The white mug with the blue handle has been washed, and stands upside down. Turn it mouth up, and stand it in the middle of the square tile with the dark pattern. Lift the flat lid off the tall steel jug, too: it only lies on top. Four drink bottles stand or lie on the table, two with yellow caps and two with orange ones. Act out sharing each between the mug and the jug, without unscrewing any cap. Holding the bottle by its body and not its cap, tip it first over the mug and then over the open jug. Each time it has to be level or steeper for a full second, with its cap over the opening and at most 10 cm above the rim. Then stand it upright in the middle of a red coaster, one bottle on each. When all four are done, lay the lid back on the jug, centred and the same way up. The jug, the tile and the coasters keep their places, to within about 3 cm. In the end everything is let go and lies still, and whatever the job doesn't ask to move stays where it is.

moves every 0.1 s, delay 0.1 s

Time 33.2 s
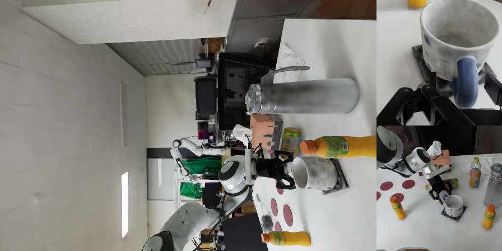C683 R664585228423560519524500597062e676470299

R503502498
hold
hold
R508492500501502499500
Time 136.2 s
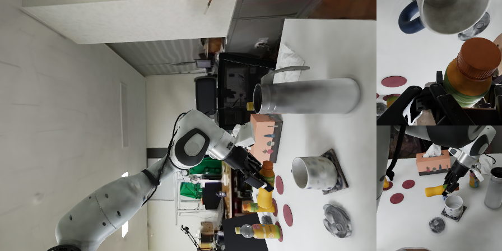C683 R661552237527579554429479567047e617425292

R476465470479509517490
R471457461482511513490
R467453455485513509490
R467459455491512503490
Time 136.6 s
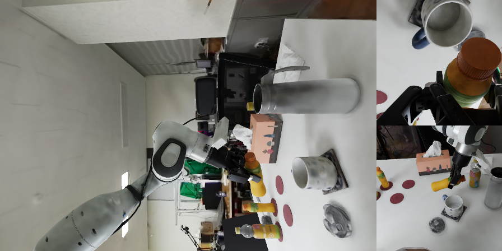C683 R656543230520591537438482576047e619416302

R468468456495511498490
R473475457498511495490
R483485467501508494490
R486488464503508489490
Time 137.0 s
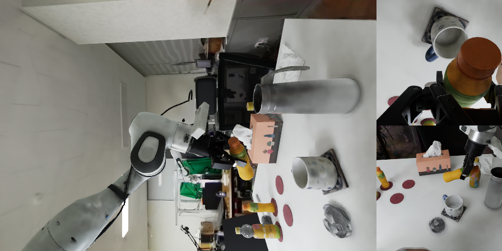C683 R644530218522594525449489585047e616412306

R488491460505508484490
R489494459505507484490
R487497454506506480490
R488499452506506476490
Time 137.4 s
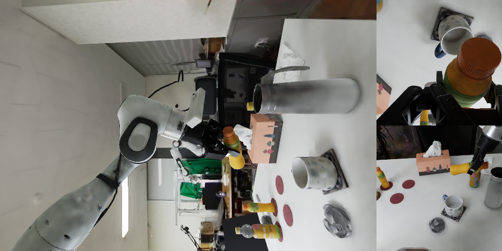C683 R640525212532591525456491589047e613414304

R494502461505503480490
R494502461505503478490
R498501463505503477490
R501499468504502480490
